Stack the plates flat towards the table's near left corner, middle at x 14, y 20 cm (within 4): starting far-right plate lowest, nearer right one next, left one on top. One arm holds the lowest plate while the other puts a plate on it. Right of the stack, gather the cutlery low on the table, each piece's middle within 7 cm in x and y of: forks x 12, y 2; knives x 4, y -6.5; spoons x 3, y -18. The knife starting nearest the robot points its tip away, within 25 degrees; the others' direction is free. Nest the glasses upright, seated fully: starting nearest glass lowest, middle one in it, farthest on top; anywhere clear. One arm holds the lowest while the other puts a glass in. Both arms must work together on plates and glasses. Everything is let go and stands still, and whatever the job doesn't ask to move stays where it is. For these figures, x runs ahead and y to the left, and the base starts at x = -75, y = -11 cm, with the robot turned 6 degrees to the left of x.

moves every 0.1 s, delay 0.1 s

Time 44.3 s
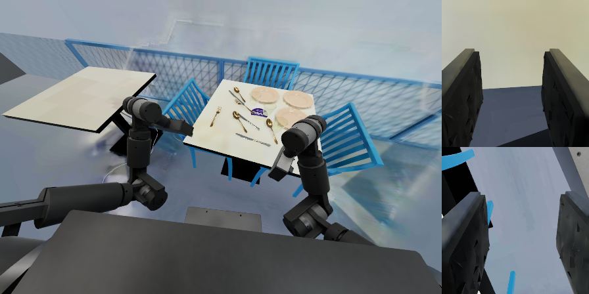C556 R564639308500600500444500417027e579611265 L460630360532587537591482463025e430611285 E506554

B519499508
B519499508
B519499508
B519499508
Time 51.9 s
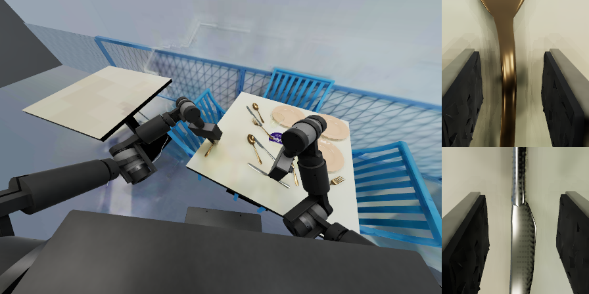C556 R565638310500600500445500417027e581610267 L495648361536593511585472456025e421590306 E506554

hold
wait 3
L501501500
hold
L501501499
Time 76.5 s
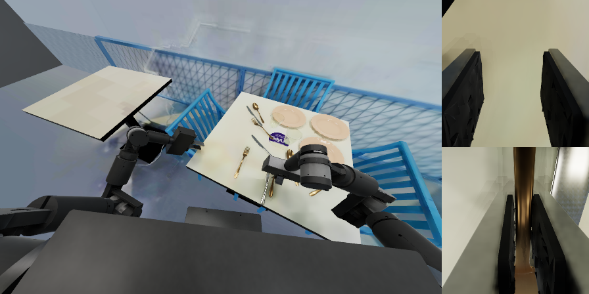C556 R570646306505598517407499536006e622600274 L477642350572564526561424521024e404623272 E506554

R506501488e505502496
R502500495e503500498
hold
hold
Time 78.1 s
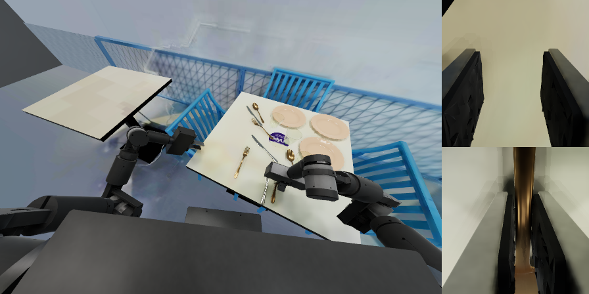C556 R572649301507598516408500539012e625601271 L477642350572564526561424521024e404623272 E506554

R500500500500500500509
hold
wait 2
R500484500
R500469500
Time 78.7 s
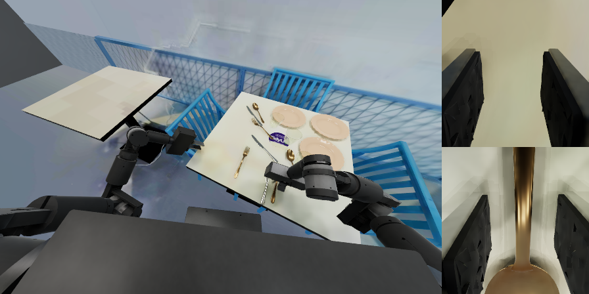C556 R573648301507598516408501539025e625601272 L477642350572564526561424521025e404623272 E506554

R499479501
R499494501e497502500
R500499500
hold
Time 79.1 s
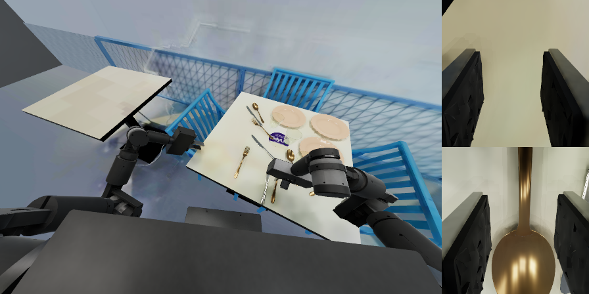C556 R573642301507598516408501539025e623599274 L477642350572564526561424521025e404623272 E506554

hold
hold
R507501501499503501500e506501496
R527505502496511503500e520504487
R552509503494521504500e536506474
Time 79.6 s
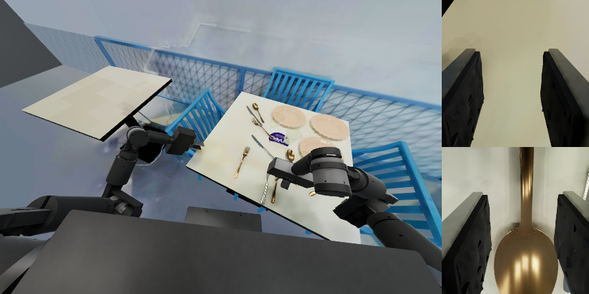C556 R575642302506599515410499543025e626600272 L477642350572564526561424521025e404623272 E506554

R573510500492529505500e546505463
R586507495493533506500e550501455
R591503490495533505500e549497450
R586499486496530503500e542492453
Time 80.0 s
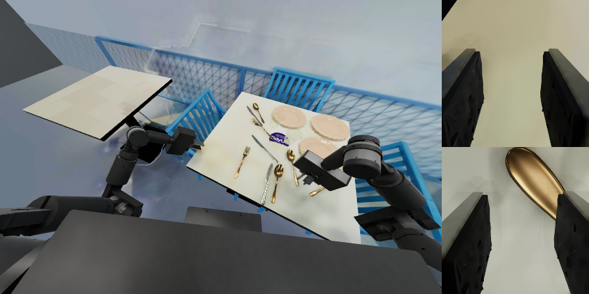C556 R601645302503600504431499572025e641602259 L477642350572564526561424521025e404623272 E506554

R570495486498524501500e531490462
R543495489500515501500e518493475
R517498495500506500500e507497489
R504499499
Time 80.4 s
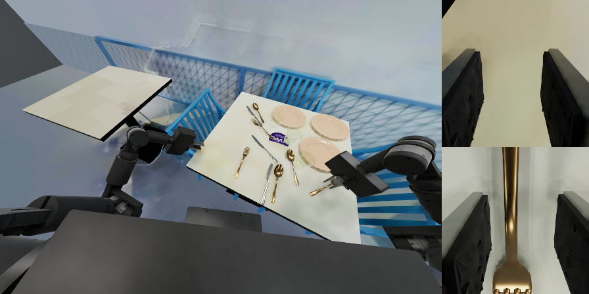C556 R631644297501600501460500592025e655599243 L477642350572564526561424521025e404623272 E506554

hold
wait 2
R500506499e500501496
R501518498e500504490
R502520498e500504489
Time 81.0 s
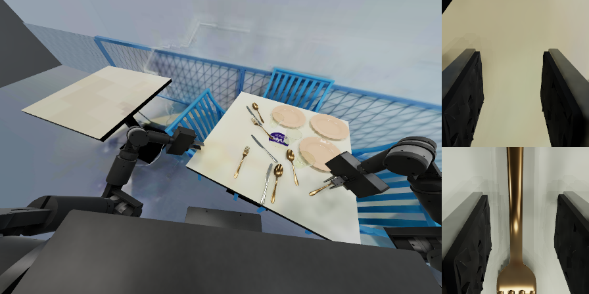C556 R630646297500600501461499592025e655599242 L477642350572564526561424521025e404623272 E506554

R502510499e500502494
R501502500
hold
hold
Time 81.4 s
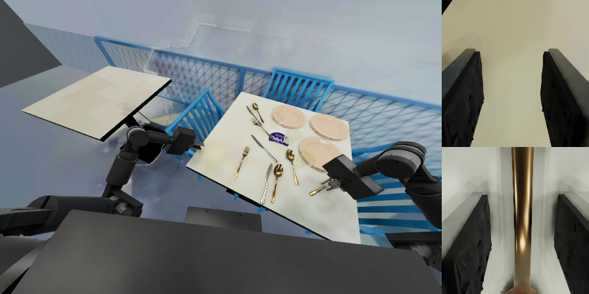C556 R631650297500600500461500592025e655600240 L477642350572564526561424521025e404623272 E506554

hold
R500500500500499500475
R500500500500500500475
R500499500500500500495
R500499500500500500495
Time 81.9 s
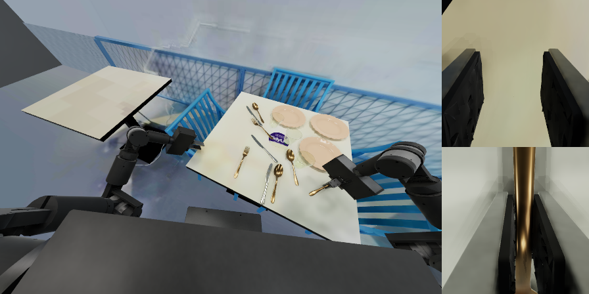C556 R631650297500600500460500592006e655600241 L477642350572564526561424521025e404623272 E506554

R500500500500500500495
R500485500
R500469500
R487464506500492501495
R473466512500484501495
R468465515501481500495
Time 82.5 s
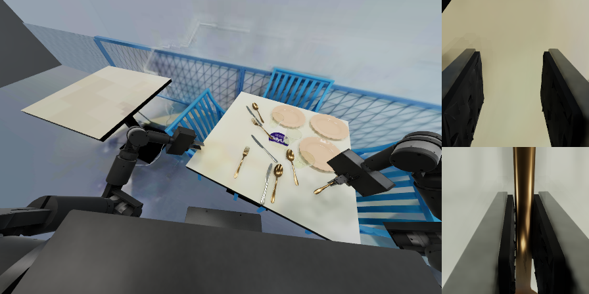C556 R628639298500600500454500589006e654597248 L477642350572564526561424521025e404623272 E506554

R468465514501481500495
R469465514500481500495
R469465514500481500495
R469465514500481500495
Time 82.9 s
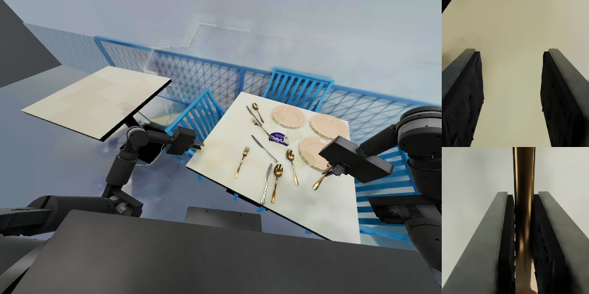C556 R615624304500600500431500572006e647591264 L477642350572564526561424521025e404623272 E506554

R468466514500481500495
R481480508501489500495
R495494502501497500495e500492504
Re504496499
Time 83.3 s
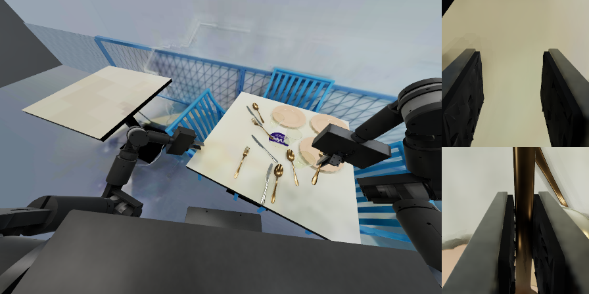C556 R605614308500600501418499557006e640584276 L477642350572564526561424521025e404623272 E506554

hold
hold
hold
R495501502499500501495e497499502
R482507509498499502495e489501507
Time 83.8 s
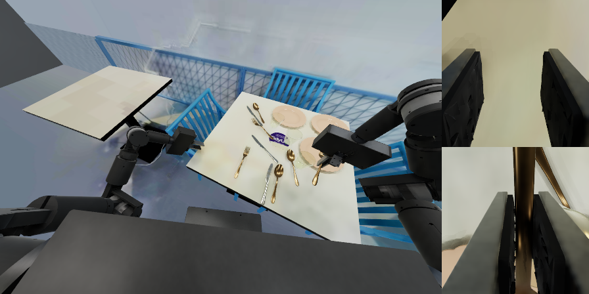C556 R605614308500600500418500557006e639584276 L477642350572564526561424521025e404623272 E506554

R465515518497497504495e478503513
R451522525496496504495e467505517
R441528528497496504495e458505519
R434533529498496503495e452505517
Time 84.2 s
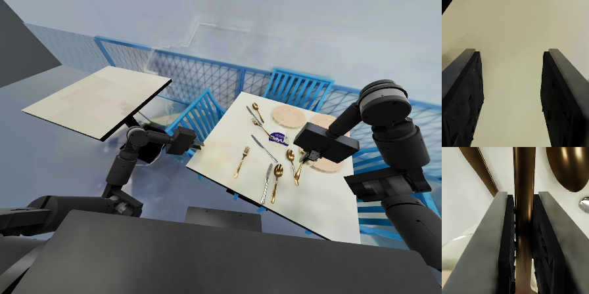C556 R589621316494600496416498554006e629585281 L477642350572564526561424521025e404623272 E506554

R433537528499495501495e447504515
R435538525500494499495e445502512
R440536521502493497495e446501507
R448531517504493496495e451500503
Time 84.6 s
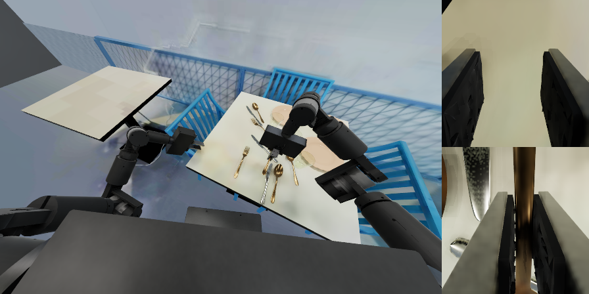C556 R562637327494600494412498547006e608586287 L477642350572564526561424521025e404623272 E506554

R458525514505494497495e459499500
R469518510504495497495e469499499
R482510506502497498495e481498499
R493503502e493499499
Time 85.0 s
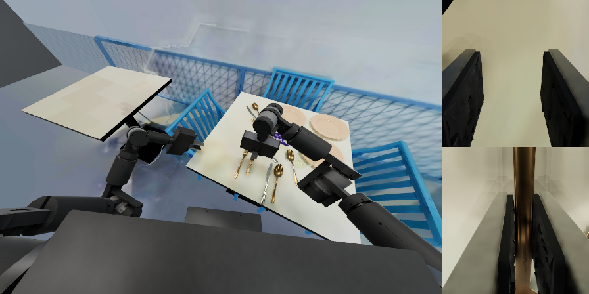C556 R547646332499600499409500540006e593586287 L477642350572564526561424521025e404623272 E506554

hold
hold
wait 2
R500502500e500501499
R500507500e500503498
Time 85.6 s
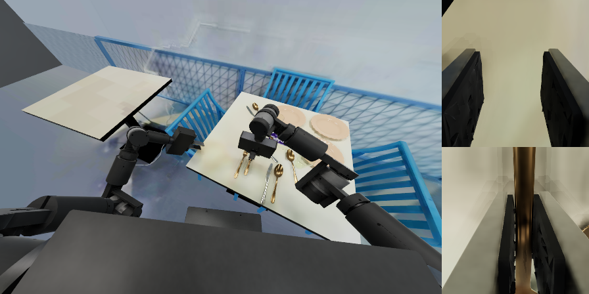C556 R544648333499600499408500539006e591586287 L477642350572564526561424521025e404623272 E506554

R500508500e500503498
R500504500e500501499
hold
hold
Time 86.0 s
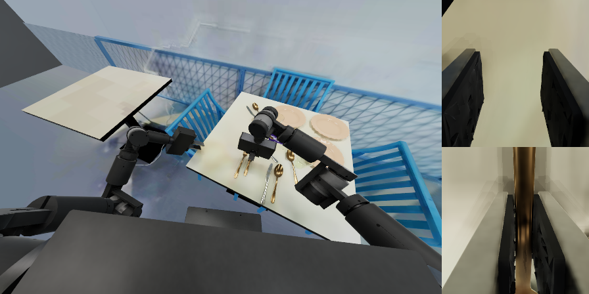C556 R544650333499600499408500539006e591587286 L477642350572564526561424521025e404623272 E506554

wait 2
R500499500500500500531
R500499500500500500531
R500500500500500500516
hold
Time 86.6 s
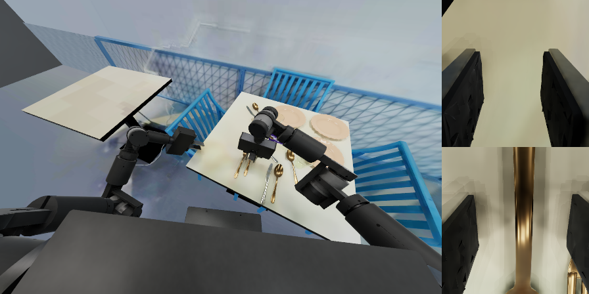C556 R544650333499600499408500539036e591587287 L477642350572564526561424521025e404623272 E506554

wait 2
R500484500
R500469500
R516462505503493497500
R532461508505486493500
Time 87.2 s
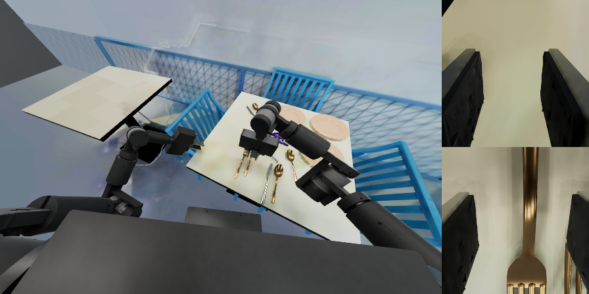C556 R546642333501600501407501537036e592584288 L477642350572564526561424521025e404623272 E506554

R539461509506485492500
R539461509506485492500
R524477506504492495500
R507493502
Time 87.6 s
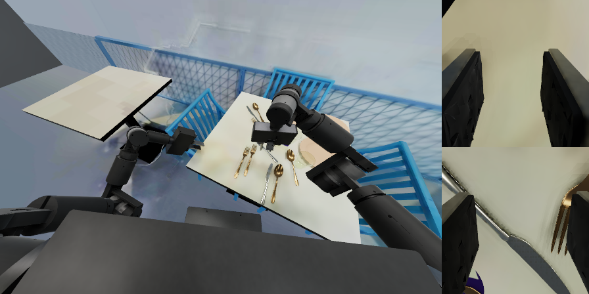C556 R560627336510599509402508517036e599579291 L477642350572564526561424521025e404623272 E506554

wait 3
R500501501e501500500
R502502506501500501500e503500500
R505503514503500502500e506501499
R510506521505501502500e509502499
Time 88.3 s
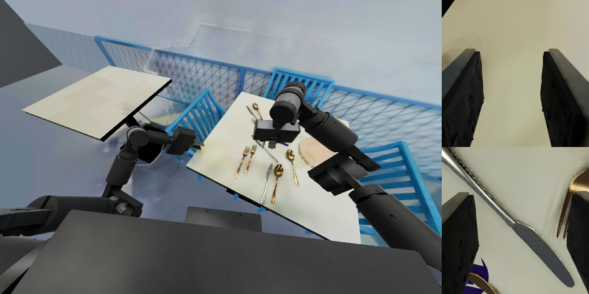C556 R561626339509599511402507517036e601578291 L477642350572564526561424521025e404623272 E506554

R514507527507502501500e512503498
R518508533509502501500e514503498
R523508538510501501500e517503497
R529508543512500500500e519504496
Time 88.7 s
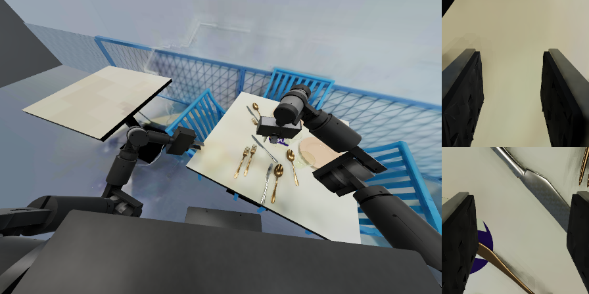C556 R567629351507597522402503519036e606579290 L477642350572564526561424521025e404623272 E506554

R536507547513500499500e521504495
R543505549514500498500e523504494
R549502550516499496500e525504492
R555499549517497493500e526505491
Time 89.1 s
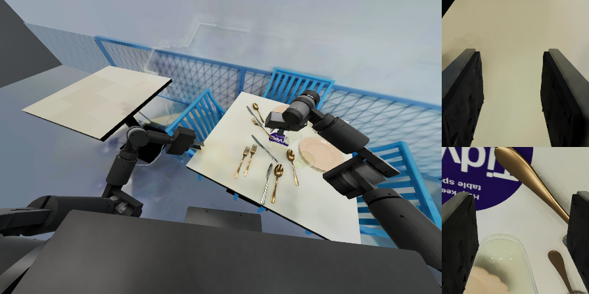C556 R583632371509590542402501519036e615581288 L477642350572564526561424521025e404623272 E506554

R561496547516496491500e526504490
R565494544516495489500e527503488
R568491540516493487500e528504486
R569488535515491484500e528503485
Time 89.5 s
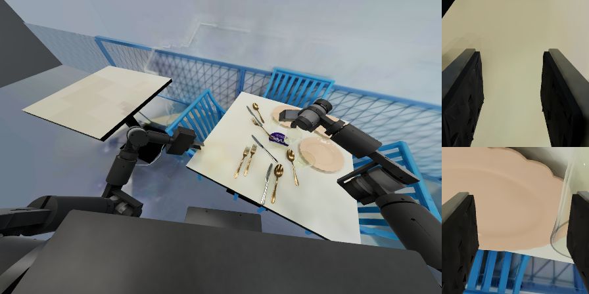C556 R608630391516576563401511513036e626583283 L477642350572564526561424521025e404623272 E506554

R569486529514491482500e528502483
R566485522513489481500e528501482
R562486515511487479500e528501480
R558487509509487477500e526500480
